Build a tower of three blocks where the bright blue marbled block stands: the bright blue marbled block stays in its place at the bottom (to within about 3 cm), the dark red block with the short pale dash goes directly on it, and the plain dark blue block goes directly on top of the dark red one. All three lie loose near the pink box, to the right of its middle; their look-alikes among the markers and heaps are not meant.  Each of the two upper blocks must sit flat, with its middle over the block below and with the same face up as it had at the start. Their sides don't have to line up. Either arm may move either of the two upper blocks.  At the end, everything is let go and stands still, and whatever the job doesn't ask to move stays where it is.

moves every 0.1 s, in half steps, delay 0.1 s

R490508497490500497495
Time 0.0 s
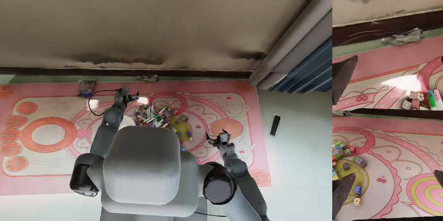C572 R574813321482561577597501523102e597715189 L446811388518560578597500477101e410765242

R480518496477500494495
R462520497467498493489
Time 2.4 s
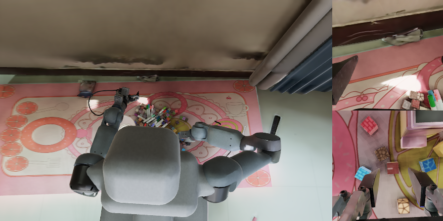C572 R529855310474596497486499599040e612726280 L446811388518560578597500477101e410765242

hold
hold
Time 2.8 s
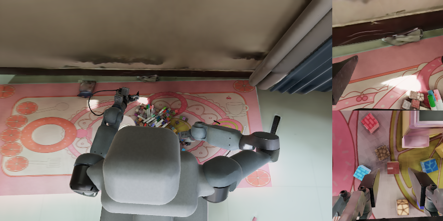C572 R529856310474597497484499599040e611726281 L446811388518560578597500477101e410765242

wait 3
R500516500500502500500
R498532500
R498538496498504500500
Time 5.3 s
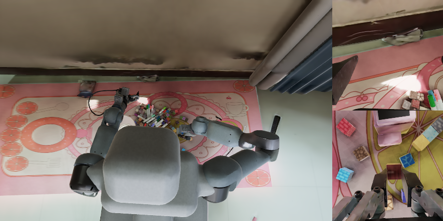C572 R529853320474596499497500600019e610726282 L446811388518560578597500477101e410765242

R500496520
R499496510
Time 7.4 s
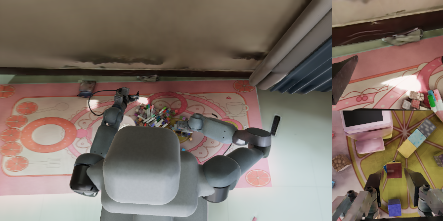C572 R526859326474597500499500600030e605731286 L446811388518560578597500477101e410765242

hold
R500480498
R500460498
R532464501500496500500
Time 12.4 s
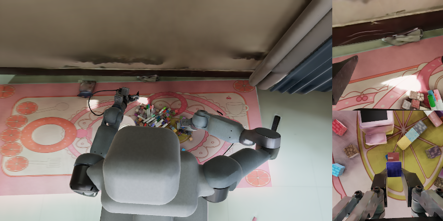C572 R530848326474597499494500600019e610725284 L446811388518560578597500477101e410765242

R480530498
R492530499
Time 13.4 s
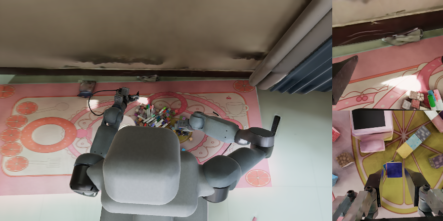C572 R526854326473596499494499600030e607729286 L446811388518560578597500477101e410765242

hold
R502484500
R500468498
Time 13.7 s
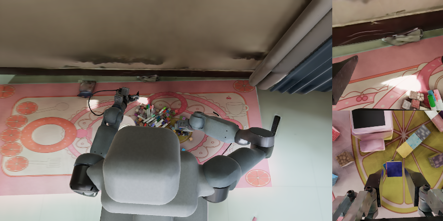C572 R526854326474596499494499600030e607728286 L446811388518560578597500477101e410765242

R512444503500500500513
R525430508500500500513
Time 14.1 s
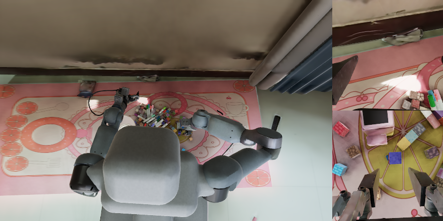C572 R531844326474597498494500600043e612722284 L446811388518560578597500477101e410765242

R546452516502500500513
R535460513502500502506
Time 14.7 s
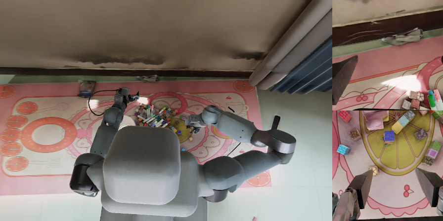C572 R541834328474597499494500600059e618713279 L446811388518560578597500477101e410765242

R498498500
R496498500
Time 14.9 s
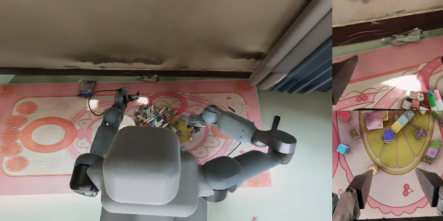C572 R541834329474597499494499600059e618713279 L446811388518560578597500477101e410765242

R496498502
R498498502
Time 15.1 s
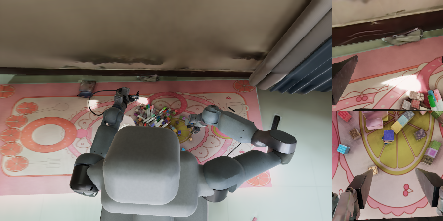C572 R541834329474597499494499600059e618713279 L446811388518560578597500477101e410765242

hold
hold
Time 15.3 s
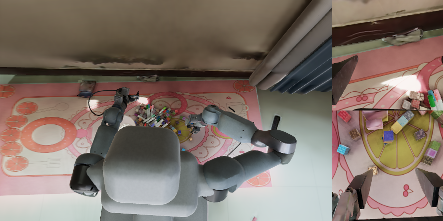C572 R541834329474597499494499600059e618713279 L446811388518560578597500477101e410765242

hold
hold
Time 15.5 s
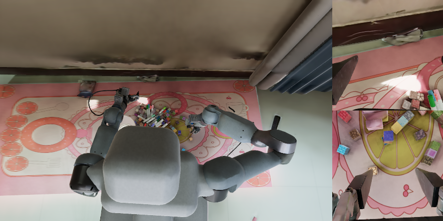C572 R541834329474597499494499600059e618713279 L446811388518560578597500477101e410765242

hold
hold
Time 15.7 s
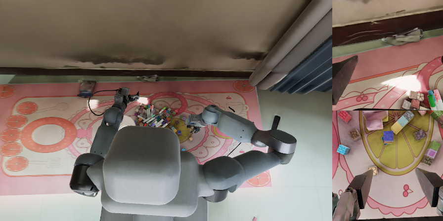C572 R541834329474597499494499600059e618713279 L446811388518560578597500477101e410765242

hold
hold
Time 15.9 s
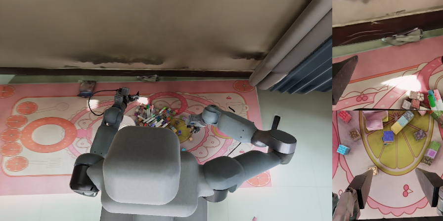C572 R541833329474597499494499600059e618713279 L446811388518560578597500477101e410765242

done
